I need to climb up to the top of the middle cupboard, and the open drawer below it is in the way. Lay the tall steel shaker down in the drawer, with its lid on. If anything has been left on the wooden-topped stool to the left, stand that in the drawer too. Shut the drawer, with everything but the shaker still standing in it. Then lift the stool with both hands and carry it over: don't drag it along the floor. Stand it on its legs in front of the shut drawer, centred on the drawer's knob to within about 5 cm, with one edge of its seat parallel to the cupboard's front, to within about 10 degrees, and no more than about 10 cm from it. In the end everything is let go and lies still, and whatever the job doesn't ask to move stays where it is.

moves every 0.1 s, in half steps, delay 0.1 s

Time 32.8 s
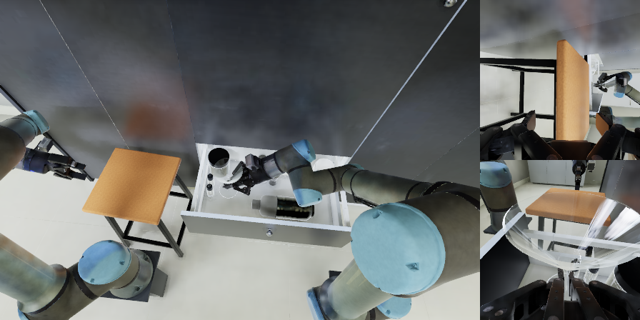C558 R492704352421560493490500600008 L368700360590542496542410493088

R500536506
R500536506
R500530506
R501530504
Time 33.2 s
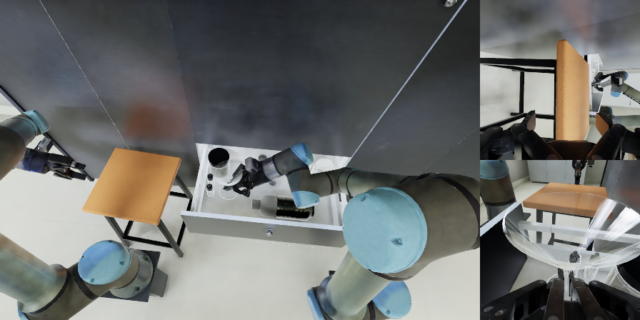C558 R492710353421560493490500600008 L368700360590542496542410493088

R502532506
R502536506
R500536506
R499534504
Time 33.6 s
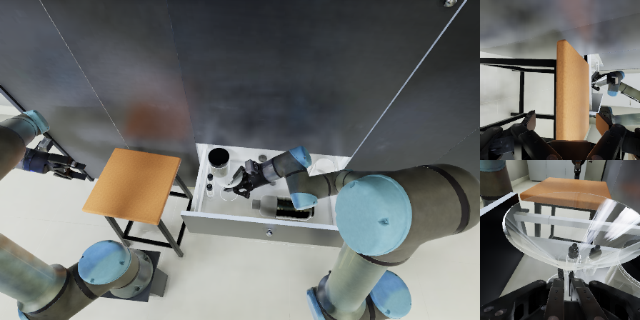C558 R492715354421560493490500600008 L368700360590542496542410493088

R499534504
R502534506
R502530506
R501526504
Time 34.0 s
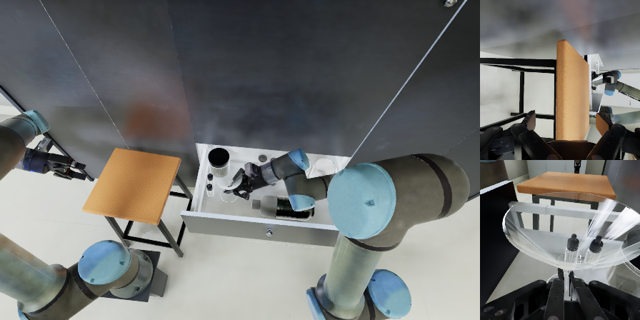C558 R492721355421560492490500600008 L368700360590542496542410493088

R499524503
R499520503
R501516502
R501510502
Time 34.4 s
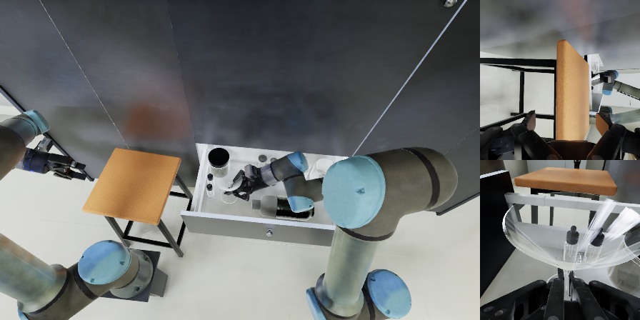C558 R492725356421560492490500600008 L368700360590542496542410493088

R501510502
R501508502
R501506502
R501502502500500500533
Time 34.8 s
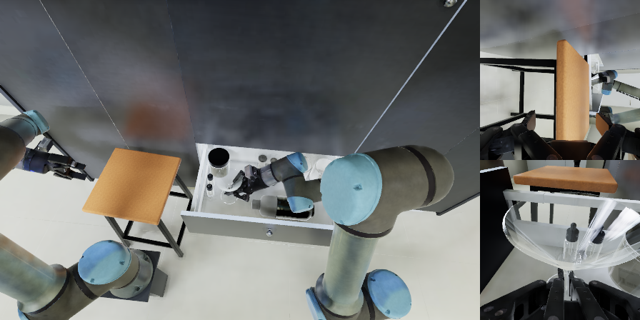C558 R492726356421561492490500600008 L368700360590542496542410493088

R498502501500500500533
R500502500500500500533
R500502500500500500522
R500500500500500500509
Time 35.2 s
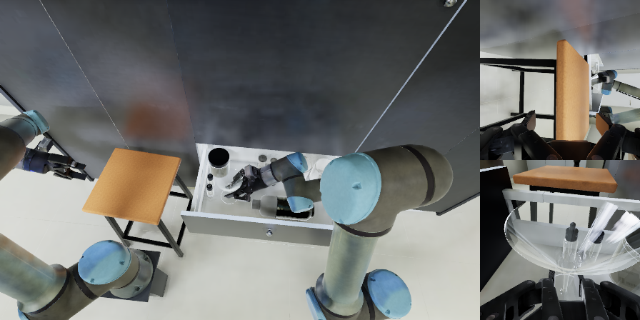C558 R492726356421560493490500600031 L368700360590542496542410493088

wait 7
R504498501
R509494501
R520486502500500500512
R524480502500500500512
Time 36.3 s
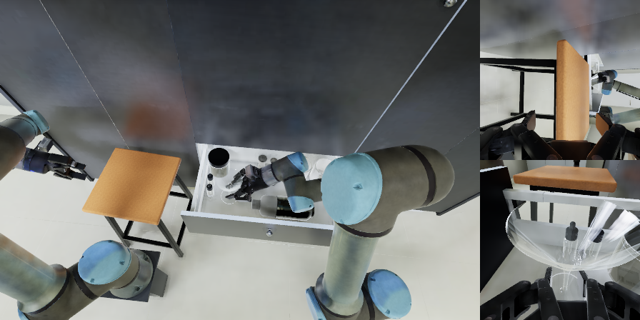C558 R493726356421561492490500600040 L368700360590542496542410493088

R528478503500500500511
R527478503
R527478503
R527478503
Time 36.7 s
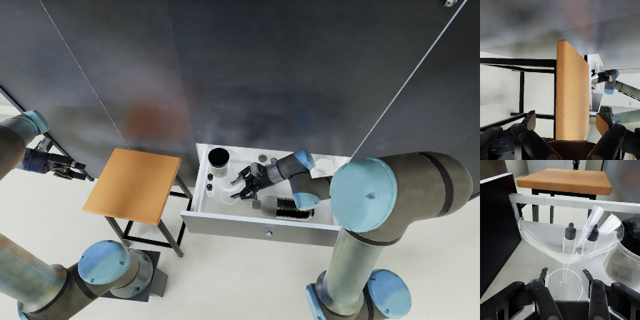C558 R497723357421561492491501600052 L368700360590542496542410493088

R518484502
R520484502500500500510
R520482502500500500510
R528478503501500502510
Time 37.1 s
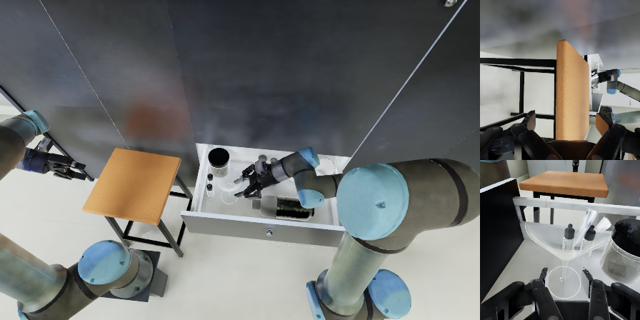C558 R502720357421561492491501600057 L368700360590542496542410493088

R527478503
R528478503
R527478503
R518484502
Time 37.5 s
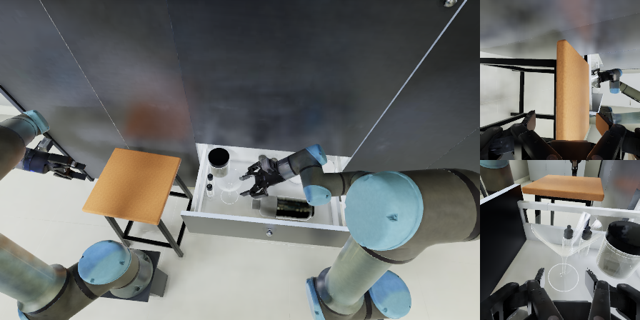C558 R506716358420560492491501600062 L368700360590542496542410493088

R512482498508494493500
R509476495512488487500
R508470493518484483500
R508470493516484484509
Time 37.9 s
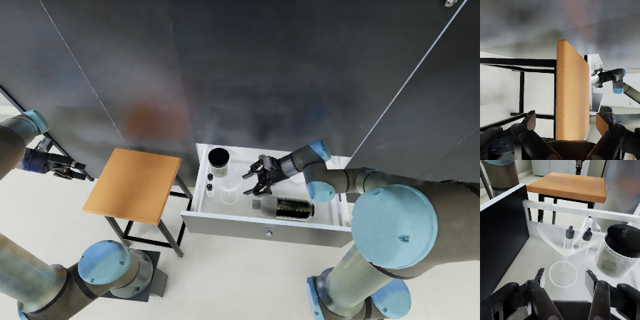C558 R509713357423563492487498599062 L368700360590542496542410493088

R507470491518482483509
R508468493516484486508
R508470493516484486505
R508470493516484486500
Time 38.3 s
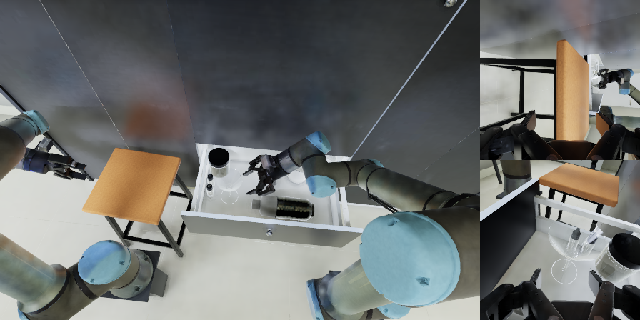C558 R510707356431572491476489596071 L368700360590542496542410493088

R508470493518482483505
R508470493518484483500
R508468493518484483500
R508470493516484486500
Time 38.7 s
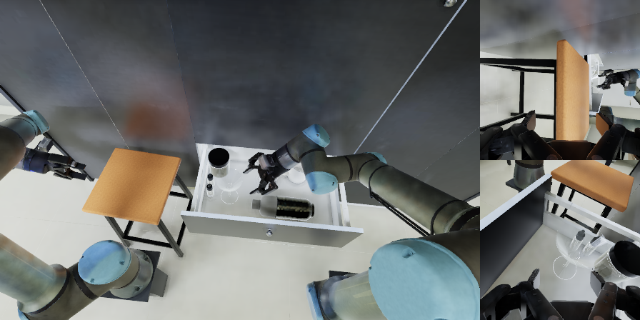C558 R512702354439579492465483592076 L368700360590542496542410493088

R506468494516484486508
R509470495516484484508
R508468493516484484508
R508470493516484484505
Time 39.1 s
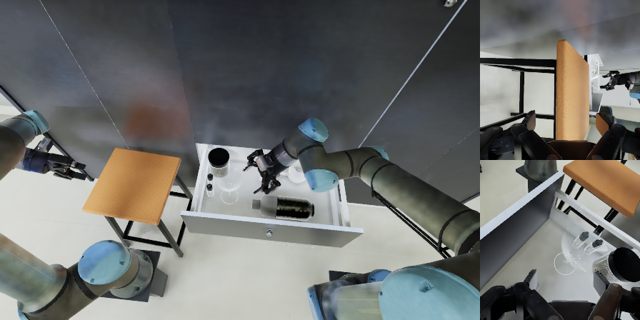C558 R513698353447584494456478587083 L368700360590542496542410493088

R508468493516484486505
R509470495516484486500
R505480496511490490500
R501492497505496496500
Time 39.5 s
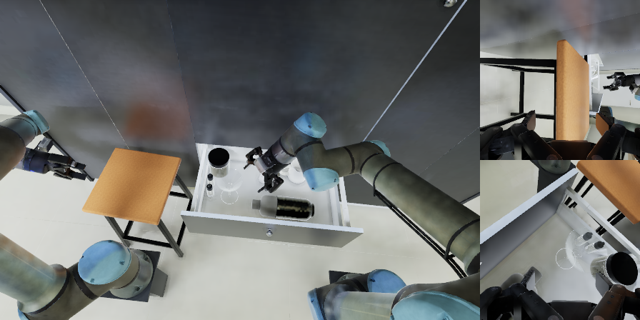C558 R515692352456590498444475579088 L368700360590542496542410493088

hold
hold
hold
hold
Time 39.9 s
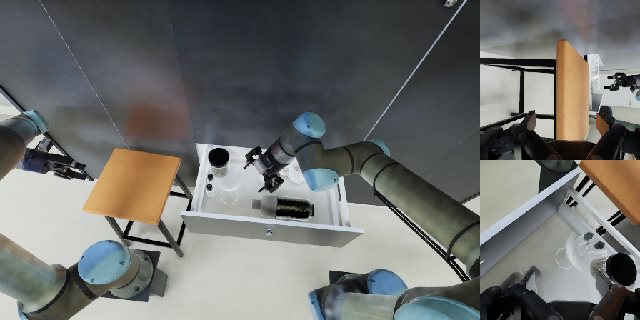C558 R515692352457590498443474578088 L368700360590542496542410493088

R503496490504494494500
R507494478509490490500
R508492468512486487500
R510492467513488489500
R507494477509490490500
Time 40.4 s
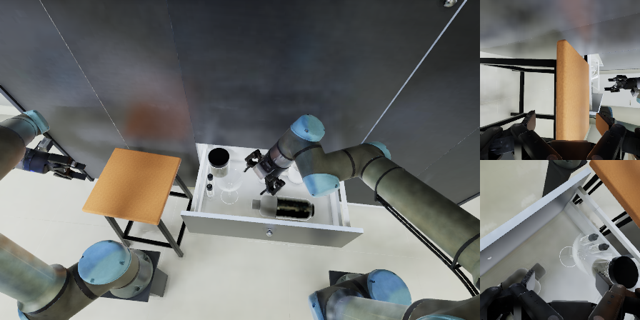C558 R516691349461592500438474574088 L368700360590542496542410493088

R507496477509490490500
R506496475509490490500
R508492468512488487500
R508492470512488487500
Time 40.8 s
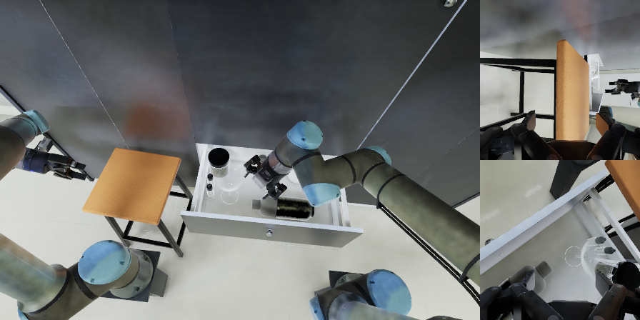C558 R517690343468595505431473567088 L368700360590542496542410493088

R505494477509490490500
R507498477508490493500
R506500475509490490500
R508500468512486487500
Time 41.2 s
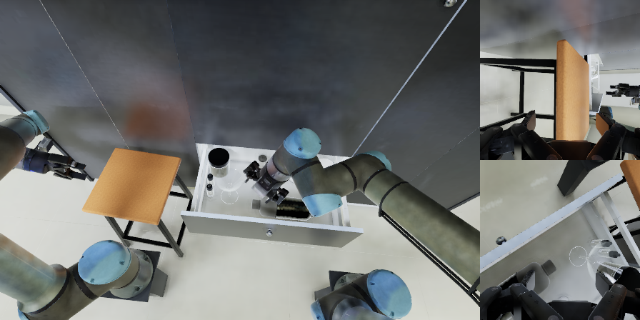C558 R519689339473596509425474561088 L368700360590542496542410493088

R508500468512488487500
R506500475510490492500
R506500475509490490500
R506502475511488490500
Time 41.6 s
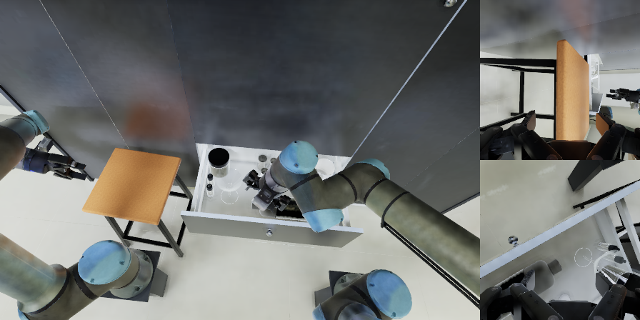C558 R520689334479597513420475555088 L368700360590542496542410493088

R506502468512488487500
R506504468512488487500
R505502477507492491500
R505502477507490491500
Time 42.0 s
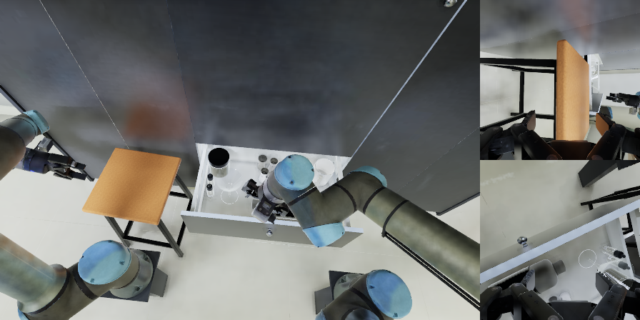C558 R521689329485597519414477546088 L368700360590542496542410493088

R506502475510490492500
R506504468513486489500
R508504468513488489500
R504502475509490490500
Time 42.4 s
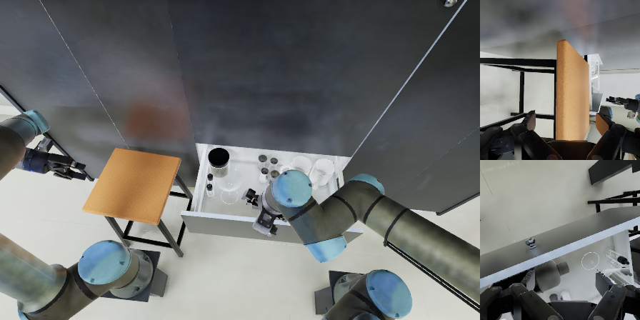C558 R522690324489596525410480539088 L368700360590542496542410493088

R506502475509490490500
R506502475509490490500
R508504468512488487500
R506504468512488487500
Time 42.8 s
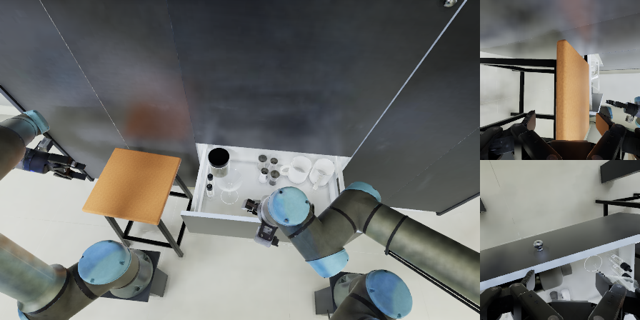C558 R523690319493595530407483532088 L368700360590542496542410493088

R504504475509490490500
R504510480509490490500
R502518482509490490500
R503524478512488487500
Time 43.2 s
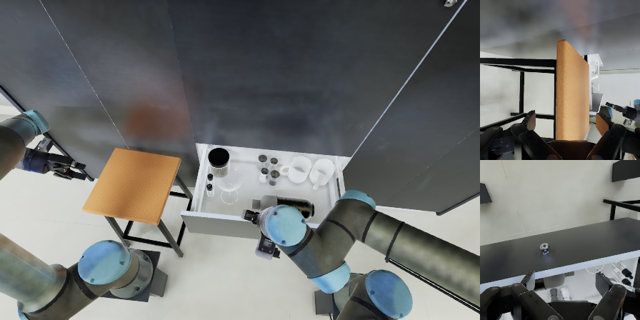C558 R524691315497593536404488524088 L368700360590542496542410493088

R503526478512488487500
R501518485509490490500
R501522489507490491500
R500526494509490490500
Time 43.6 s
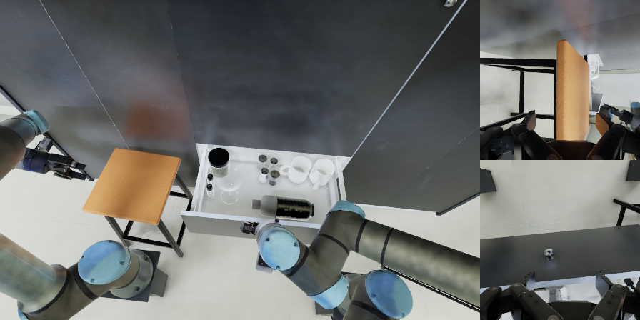C558 R525695312501590543402493517088 L368700360590542496542410493088

R501534491512488487500
R502532493512488487500
R501524496507490491500
R502522506504494494500
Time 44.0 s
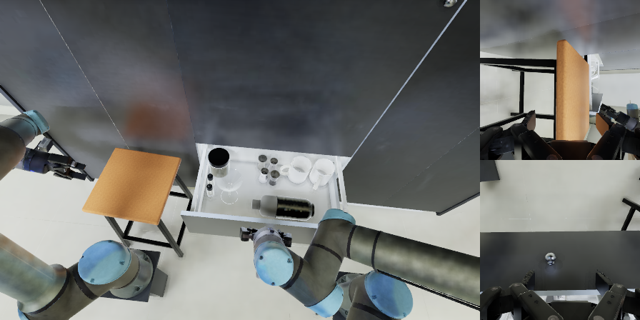C558 R525700310504587549400499510088 L368700360590542496542410493088

R501520516
R501518515
R501508516
R501502516
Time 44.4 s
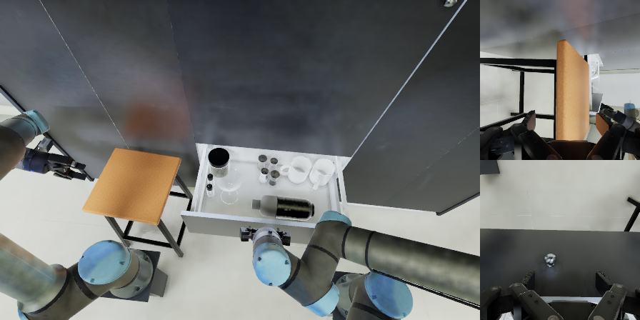C558 R525703312504586550400500508088 L368700360590542496542410493088

R503502520
R501502516
R502502523
R502502529
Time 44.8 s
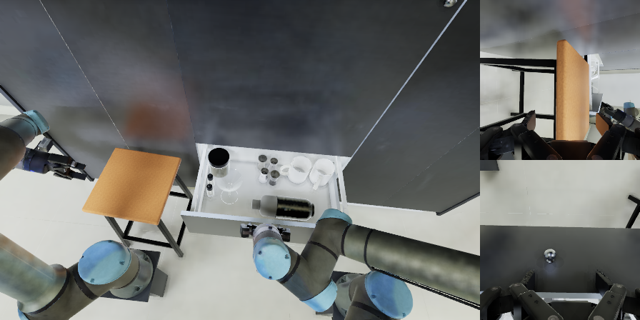C558 R525703316504586550400500508088 L368700360590542496542410493088

R504502535
R503500533
R503500533
R501500534
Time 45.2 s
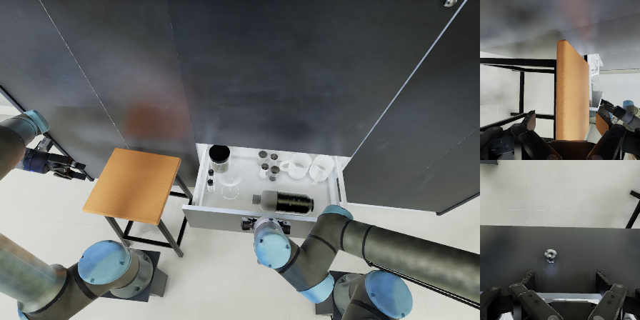C558 R526703321504586550400500508088 L368700360590542496542410493088

R502500535
R500500530
R502500529
R502500529
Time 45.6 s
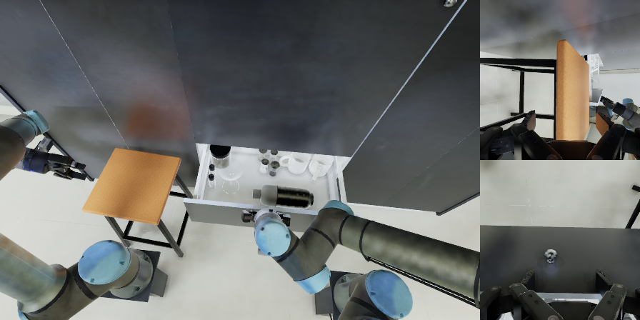C558 R526703327504586550400500508088 L368700360590542496542410493088

R504500535
R502500535
R502500535
R502500535
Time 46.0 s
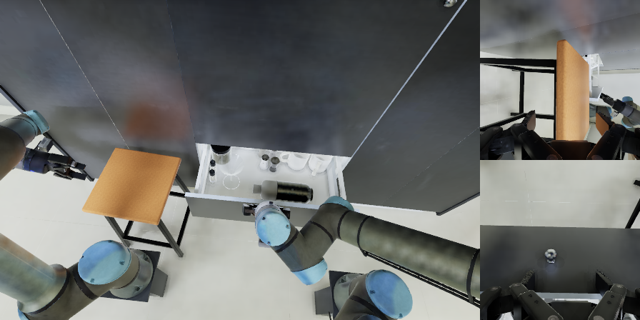C558 R527704333504586550400500508088 L368700360590542496542410493088

R502500535
R502500529
R502500529
R502500529
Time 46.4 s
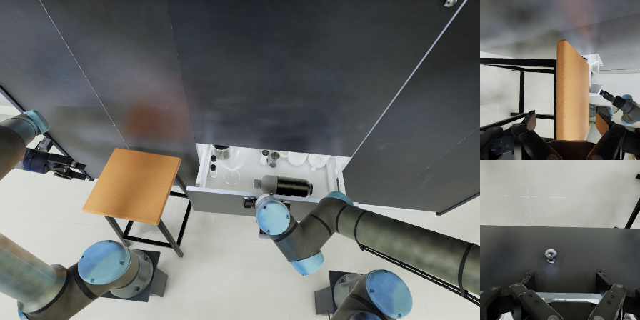C558 R527704338504586550400500508088 L368700360590542496542410493088

R502500535
R502500535
R502500535
R501500534
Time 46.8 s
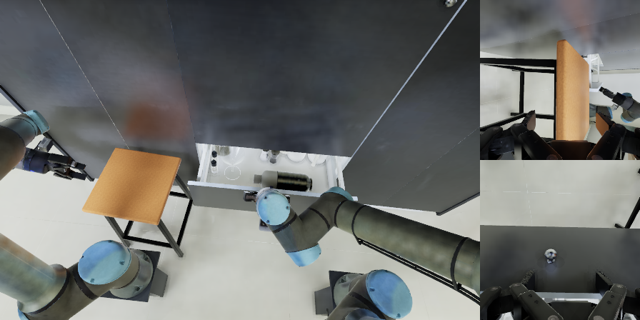C558 R528703344504586550400500508088 L368700360590542496542410493088

R501500534
R502500529
R502500531
R502500531
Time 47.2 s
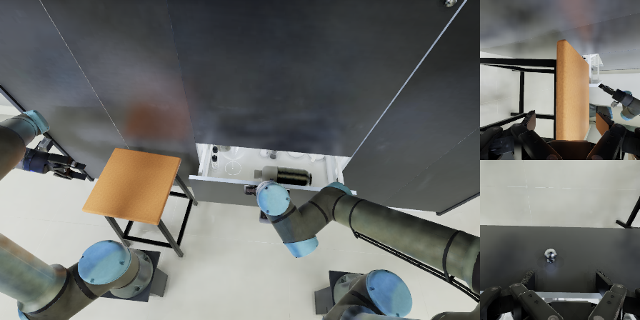C558 R528703349504586550400500508088 L368700360590542496542410493088

R502500535
R501500534
R502502535
R502500535
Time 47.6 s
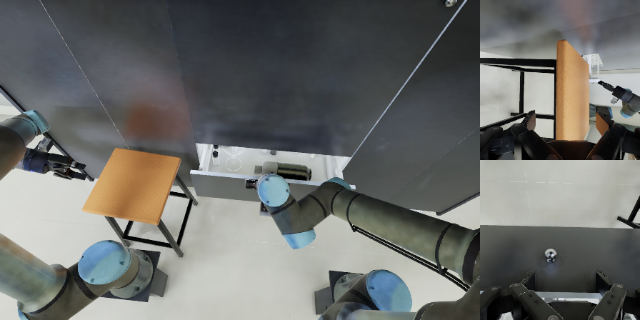C558 R529703355504586550400500508088 L368700360590542496542410493088

R502500535
R502500529
R502502529
R502502531
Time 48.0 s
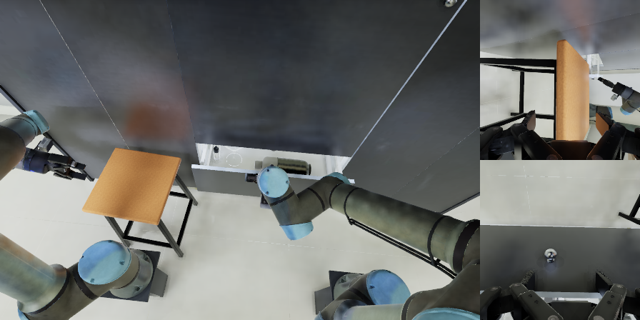C558 R529703361504586550400500508088 L368700360590542496542410493088

R502500535
R502500535
R502500535
R504500535
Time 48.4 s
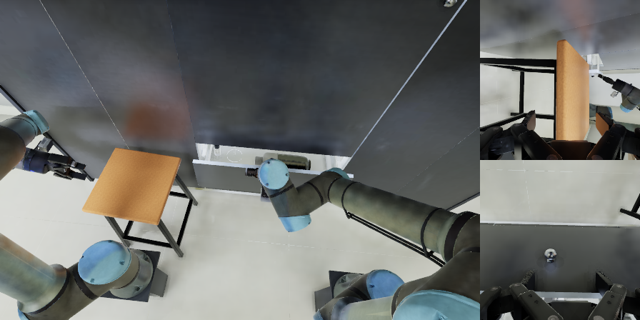C558 R529703367504586550400500508088 L368700360590542496542410493088

R504500535
R502500529
R502502529
R502502531
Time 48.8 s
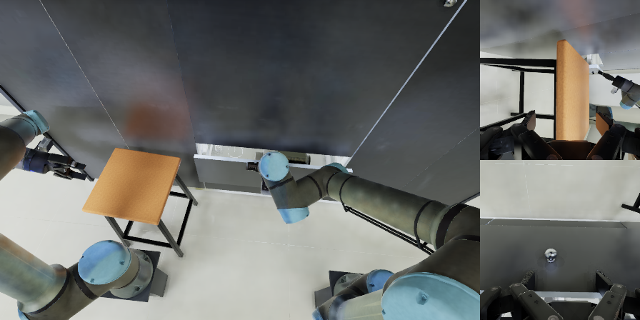C558 R530703372504586550400500508088 L368700360590542496542410493088

R504502535
R502500535
R502500535
R502500535
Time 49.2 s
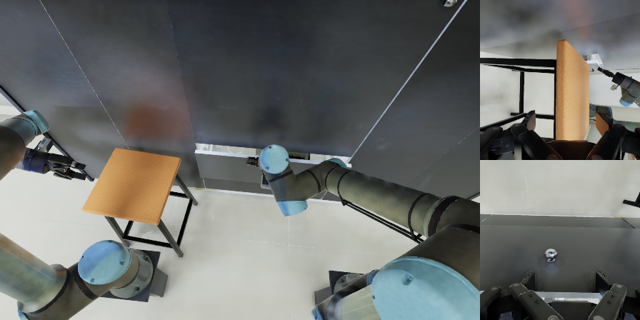C558 R531704378504586550400500508088 L368700360590542496542410493088

R504500535
R502500529
R502500525
R501502521
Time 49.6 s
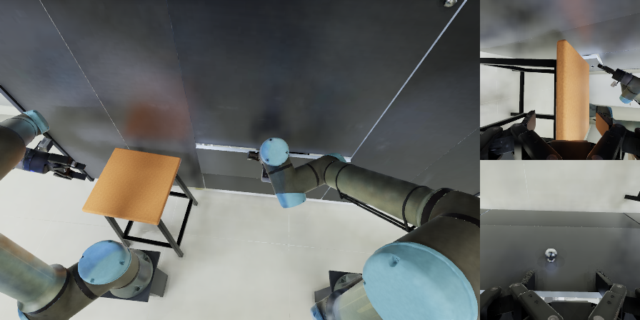C558 R531703383504586550400500508088 L368700360590542496542410493088

R502502518
R499502515
R499500511
R499500509
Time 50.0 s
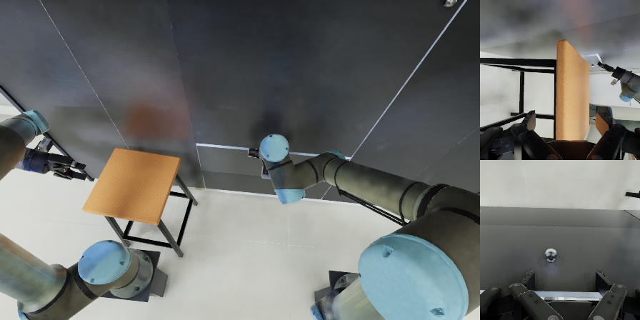C558 R531703386504586550400500508088 L368700360590542496542410493088

R496494495
R492490484
R489484474
R489484474
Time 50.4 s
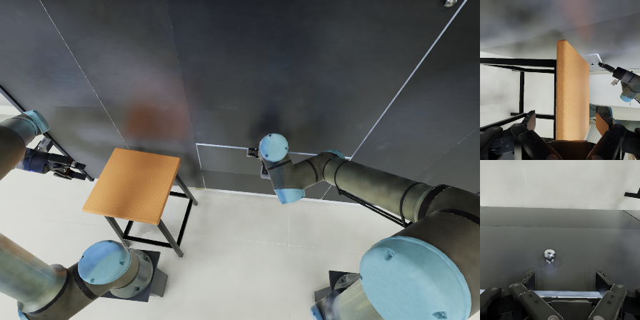C558 R530702385504586550400500508088 L368700360590542496542410493088

R488482472
R488482472
R493488479
R493488481
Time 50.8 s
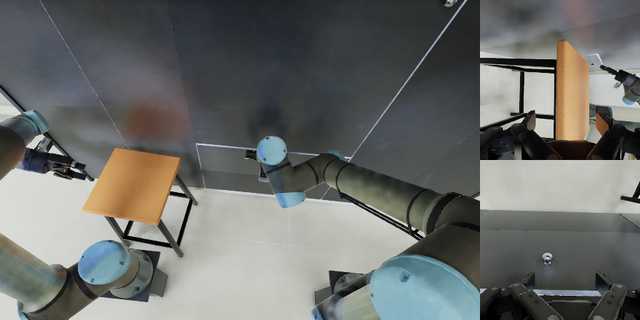C558 R528699381504586550400500508088 L368700360590542496542410493088

R492488477
R488482472
R488482472
R489482474
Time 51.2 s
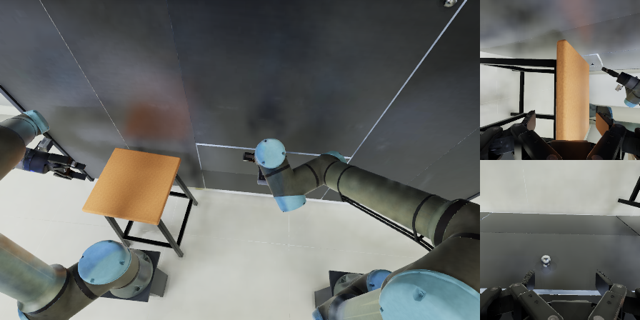C558 R527697377504586550400500508088 L368700360590542496542410493088

R489482474
R492488482
R495492491
hold
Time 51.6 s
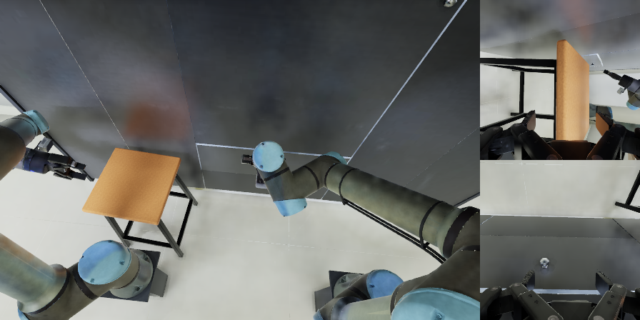C558 R525694373504586550400500508088 L368700360590542496542410493088

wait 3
R490502501499500504500
R465510504499500515500
R429522508500500530500
R393534509498500543500
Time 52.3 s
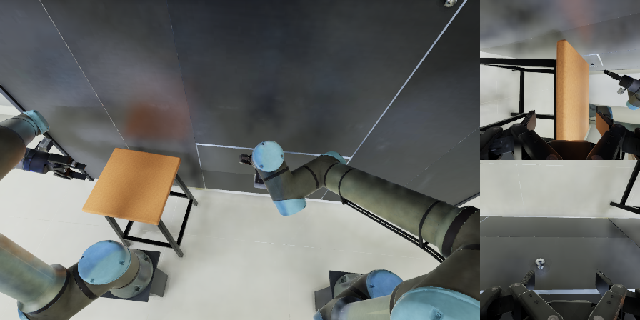C558 R521695373500587550400495508088 L368700360590542496542410493088

R362538505497498552500
R341536498494496561500
R328530487491492567500
R328522473486490570500
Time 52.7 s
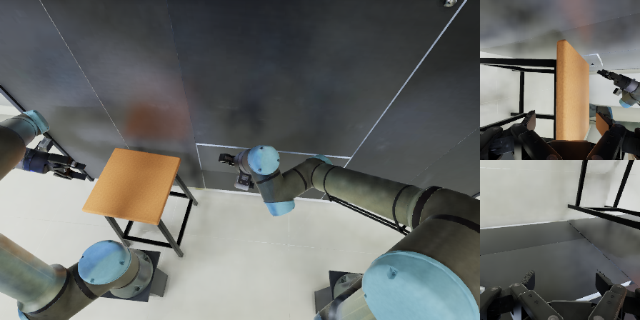C558 R497700374470583548408462507088 L368700360590542496542410493088

R332514455484486571500
R344506440481482568500
R364500426481478562500
R387498418479476554500
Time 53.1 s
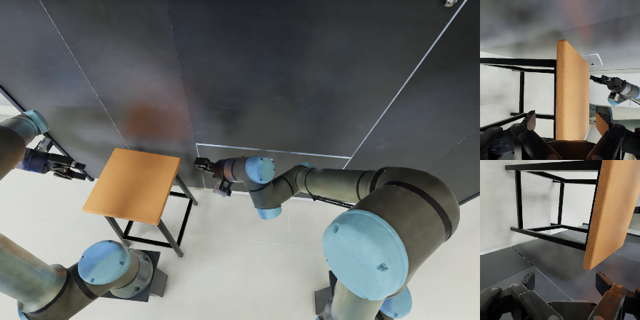C558 R467702366433565536432427505088 L368700360590542496542410493088

R412496416480476547500
R435496423483478538500
R457496437488482527500
R475500460493488515500
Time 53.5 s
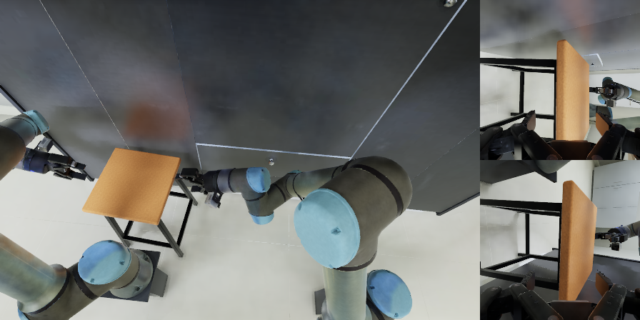C558 R452701351413546519454411506088 L368700360590542496542410493088

R490502482496494508500
R498502494
R500502500
hold
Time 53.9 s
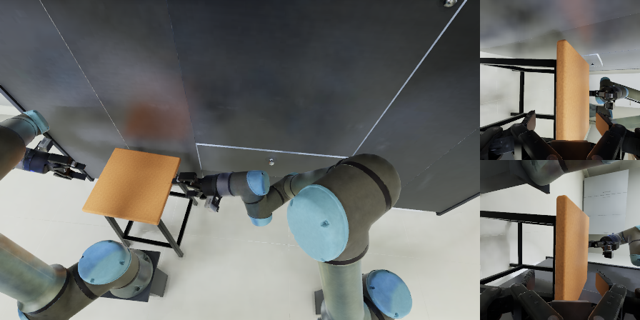C558 R449700348410542514458409506088 L368700360590542496542410493088

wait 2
R490506501 L510506499500502500500
R480510503 L523512498498506501500
R472514503 L532514500497508499500
R472514503 L532514500496508499500
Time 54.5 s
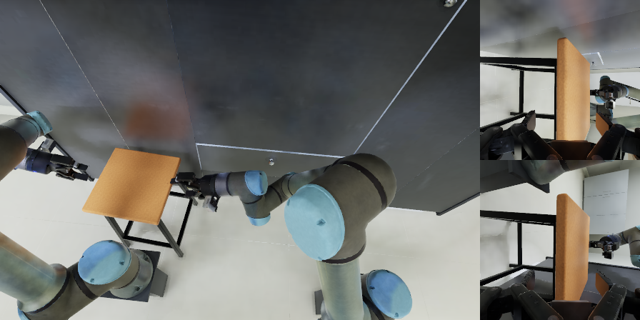C558 R447701348410542514458409507088 L370702359590542494542410493088

R475510502 L527512499498506501500
R475510502500502500474 L527514499496506501474
R473512503500502500474 L527512499498506501474
R472514503500502500475 L531512498496508501475
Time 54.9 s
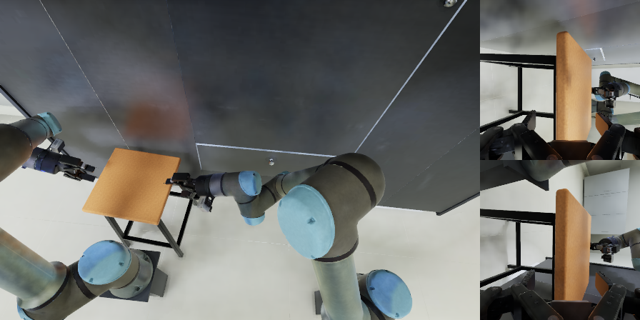C558 R444703349410542514458409507088 L374704359590542491542410493087

R472514503500500500490 L531514498498508501492
R475512502 L527512499498506501500
R477512502500500500493 L523510498498504501493
R482510502500500500493 L522510497498502501493
